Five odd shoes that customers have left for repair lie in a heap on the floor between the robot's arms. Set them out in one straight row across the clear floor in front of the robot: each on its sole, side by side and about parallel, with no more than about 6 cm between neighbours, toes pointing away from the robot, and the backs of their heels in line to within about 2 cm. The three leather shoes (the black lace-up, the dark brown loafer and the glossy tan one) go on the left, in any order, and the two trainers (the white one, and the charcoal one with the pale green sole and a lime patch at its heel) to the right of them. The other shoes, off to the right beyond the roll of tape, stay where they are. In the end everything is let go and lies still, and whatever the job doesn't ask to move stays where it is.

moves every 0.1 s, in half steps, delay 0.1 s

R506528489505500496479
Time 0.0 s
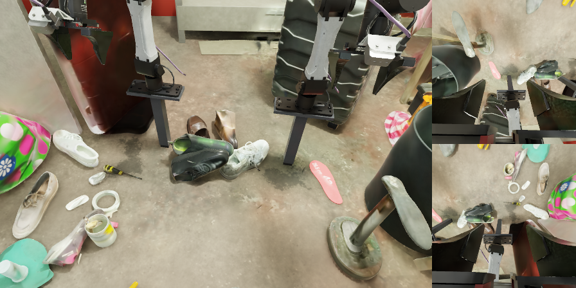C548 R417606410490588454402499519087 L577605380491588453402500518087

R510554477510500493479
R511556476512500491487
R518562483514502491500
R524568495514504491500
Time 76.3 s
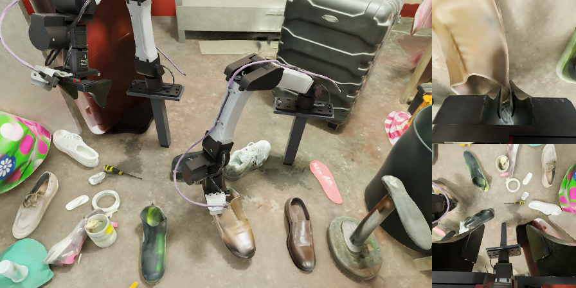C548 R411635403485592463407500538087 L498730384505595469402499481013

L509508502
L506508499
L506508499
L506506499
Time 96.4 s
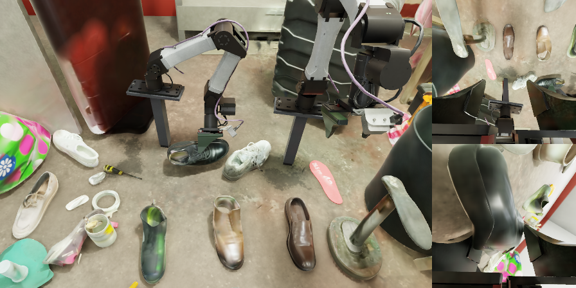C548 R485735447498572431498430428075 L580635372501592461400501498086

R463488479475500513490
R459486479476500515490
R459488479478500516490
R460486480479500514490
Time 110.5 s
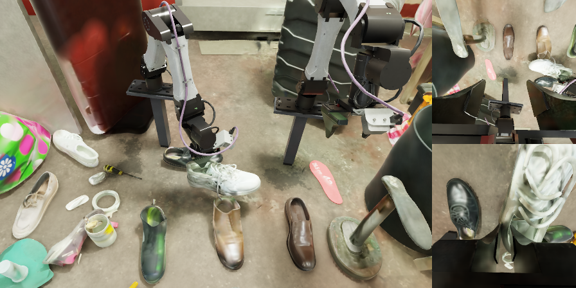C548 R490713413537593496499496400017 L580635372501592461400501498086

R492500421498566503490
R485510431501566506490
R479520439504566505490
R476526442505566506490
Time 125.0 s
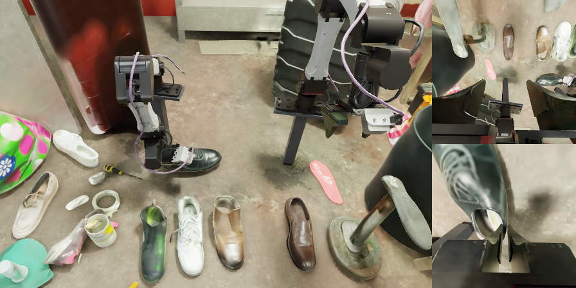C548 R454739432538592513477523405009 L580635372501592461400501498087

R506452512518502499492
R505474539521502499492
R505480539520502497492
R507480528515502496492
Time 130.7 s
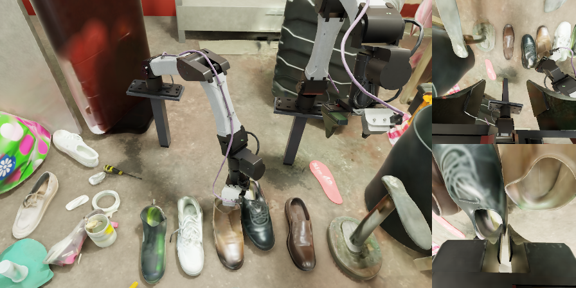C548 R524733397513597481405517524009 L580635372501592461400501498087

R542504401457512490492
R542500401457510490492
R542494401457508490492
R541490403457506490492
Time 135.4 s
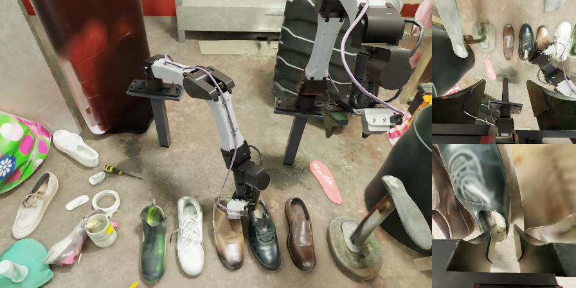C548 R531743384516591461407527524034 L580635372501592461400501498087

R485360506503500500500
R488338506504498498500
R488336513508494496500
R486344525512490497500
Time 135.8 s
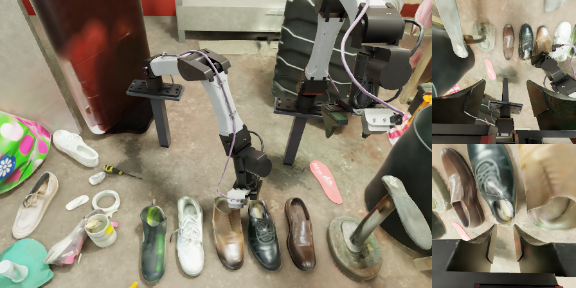C548 R532724383519589459408531523034 L580635372501592461400501498087

R479356537515494504500
R470362543517498511500
R464408541518500513500
R463446535516500512500
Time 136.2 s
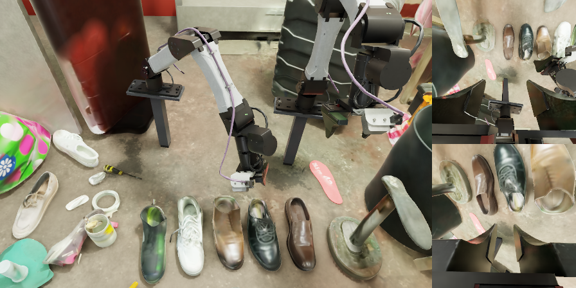C548 R534702383523588459408534522034 L580635372501592461400501498087

R471476528513500510500
R473486525511500508500
R477482520509500504500
R479480517508500503500
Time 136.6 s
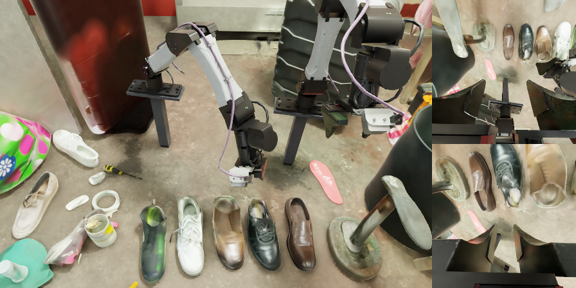C548 R533699385521590462407531523034 L580635372501592461400501498087

R485480514506500502500
R488484513
R490496510
R490508510
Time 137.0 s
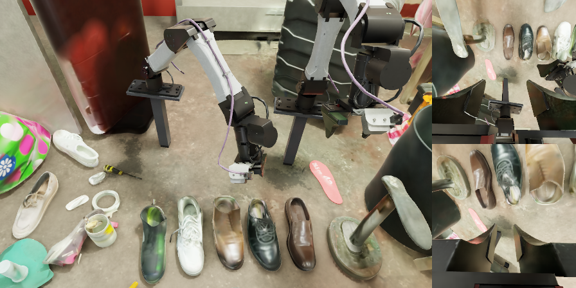C548 R532696386521591463407530523034 L580635372501592461400501498087

R492510507
R496508502
R498504499
R500504497
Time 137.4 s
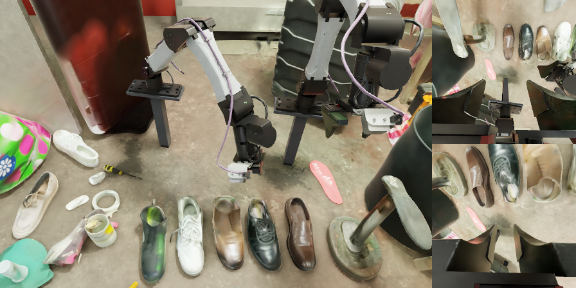C548 R531696388520592465407529523034 L580635372501592461400501498087

R500504497
hold
R498504499
hold
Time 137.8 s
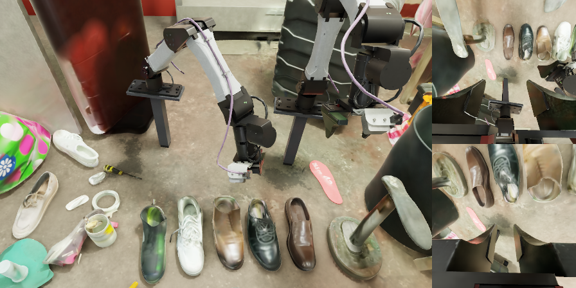C548 R531697388520592465407529523034 L580635372501592461400501498087

R498504499
hold
hold
hold
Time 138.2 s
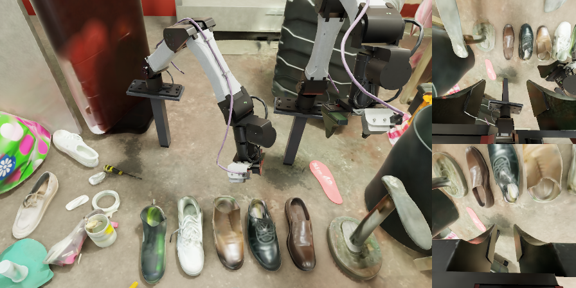C548 R531697388520592465407529523034 L580635372501592461400501498087

hold
hold
hold
hold
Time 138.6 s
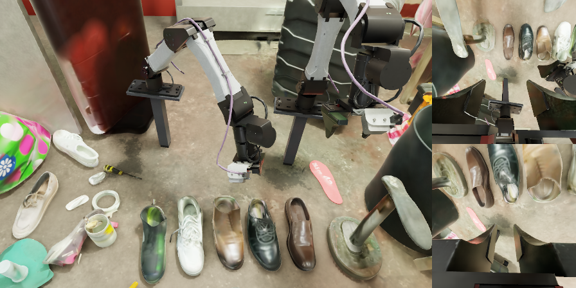C548 R531697387520592465407529523034 L580635372501592461400501498087

done
